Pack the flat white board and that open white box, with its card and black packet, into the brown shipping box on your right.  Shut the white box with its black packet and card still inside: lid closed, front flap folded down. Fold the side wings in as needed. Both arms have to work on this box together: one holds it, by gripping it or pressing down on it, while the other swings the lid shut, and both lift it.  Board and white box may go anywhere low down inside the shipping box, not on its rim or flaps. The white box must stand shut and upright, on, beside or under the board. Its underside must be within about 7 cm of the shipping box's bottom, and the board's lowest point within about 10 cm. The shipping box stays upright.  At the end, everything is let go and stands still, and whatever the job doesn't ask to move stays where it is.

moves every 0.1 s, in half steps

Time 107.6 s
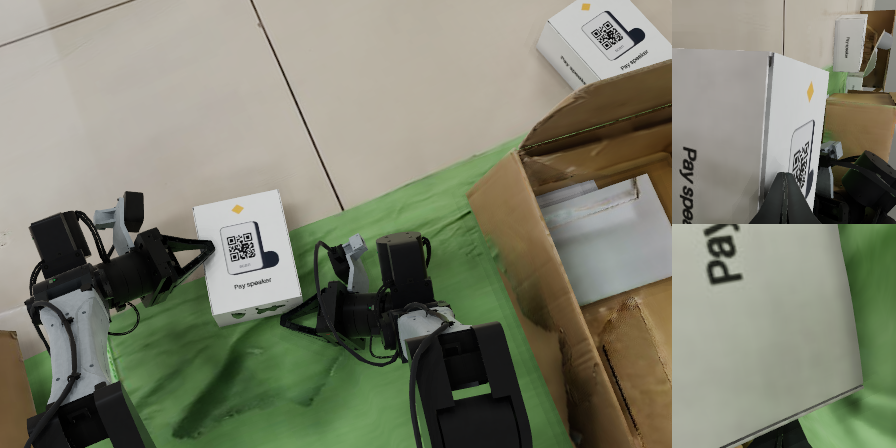C573 R478808315409542505541591489000 L454796336580540544536408517000

R540482485512502465500 L489476487489498503500
R558484497509500457500 L472470485492498502500
R576496516503500449500 L455464482
R577502539500494454514 L442474482
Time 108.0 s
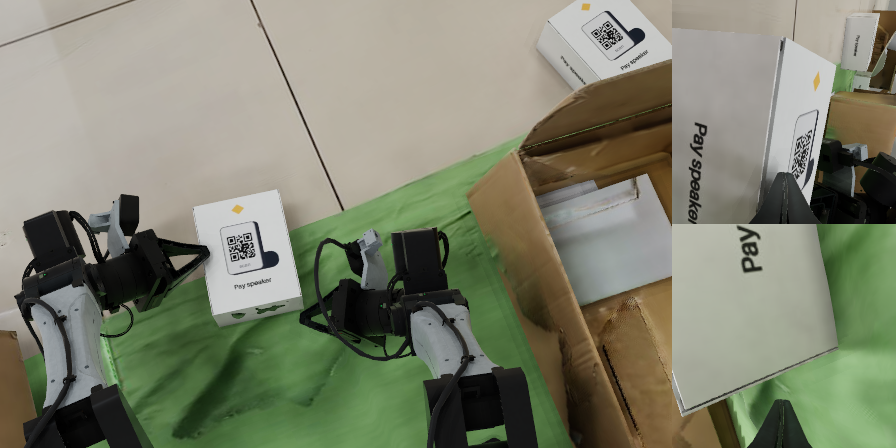C573 R486805317417556508555583492001 L451794334579544542538410523000

R567504548499486463507 L432492479504502502500
R540516551497474485512 L455524474501506503500
R519520553496468500506 L481540472498508504500
R504512539498470508506 L496530478500508504500
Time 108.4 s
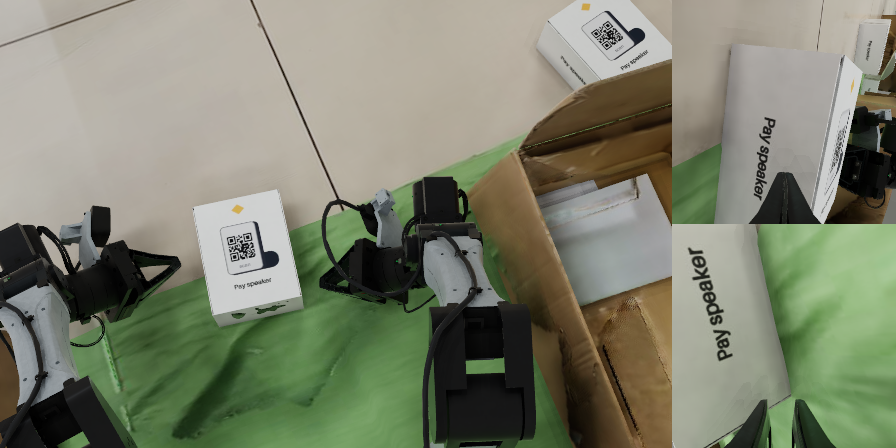C573 R492808329421561500561579496014 L443800331578547542540412525000

R493498535503470515511 L504526484502508505500
R487486529503472520511 L506524489502506505500
R485484533502474522506 L507526492501504503500
R488484523501480519500 L507522495501504503500
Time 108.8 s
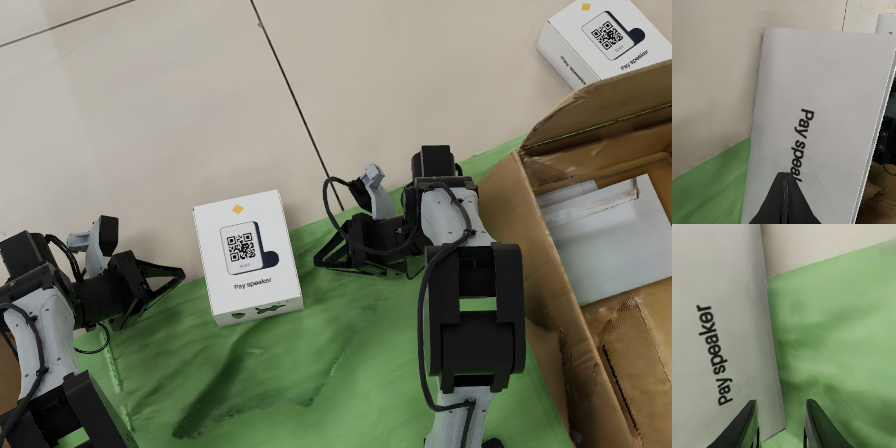C573 R490810336417554490554584504024 L444806329577550539543414526000

R485482510500482516511 L507516499503504504500
R484480505499484515511 L507510504505504503500
R483482507499484515507 L507506504505504503500
R484484505498486512500 L507506504
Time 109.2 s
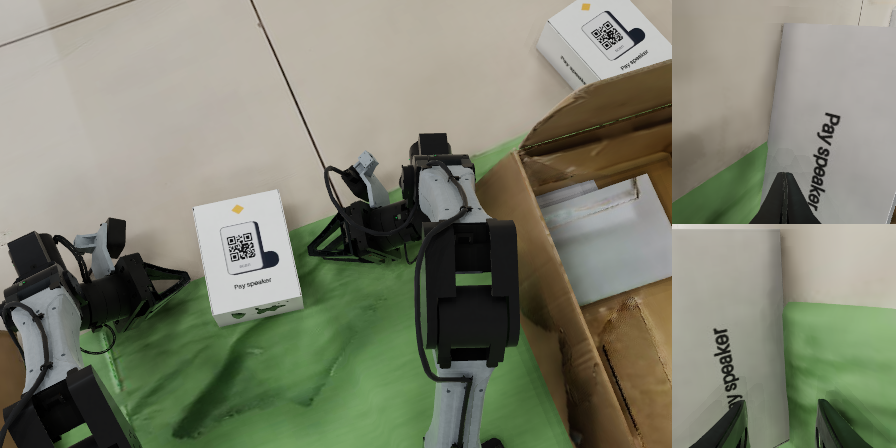C573 R489809339414548485548588508035 L445809329576553537546415525000

R483484502496486512500 L505506503502504501500
R483482502496486512500 L505506503
R482484499496486512500 L505504503
R486484492496490507500 L504496505
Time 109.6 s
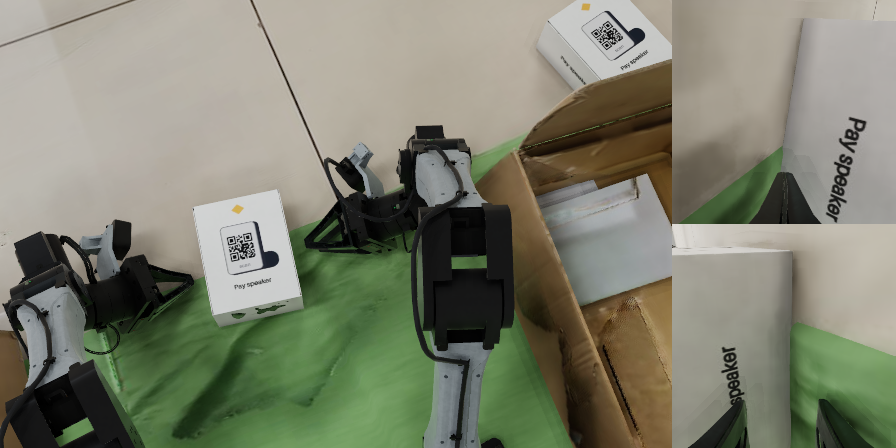C573 R488809341412544481543590510035 L446812329576554536547416526000

R489484487495492504500 L503490504
R491484488496494503500 L501488503
R491484491496496503500 L502488501
R490486493 L502488501
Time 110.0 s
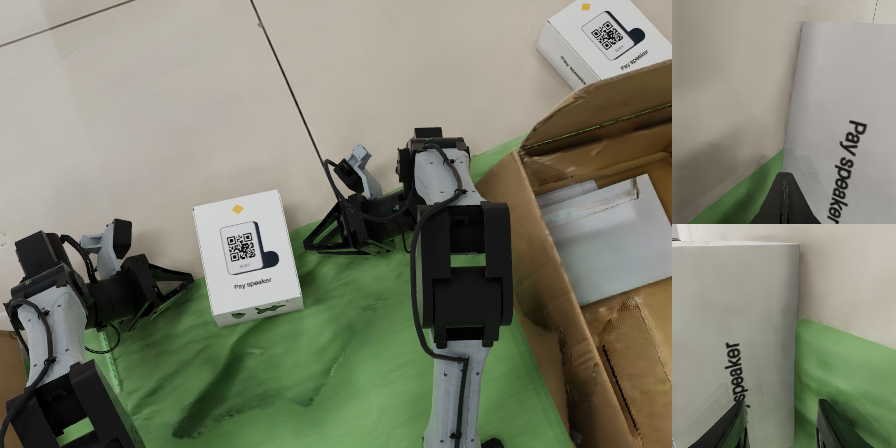C573 R487809341412543480541590511035 L446812329576554536548416525000

R492488493 L502488501
R492488493 L502488501
R492488493 L502488501
R492488493 L502488501
R492488493 L502488501
R492488493 L502488501
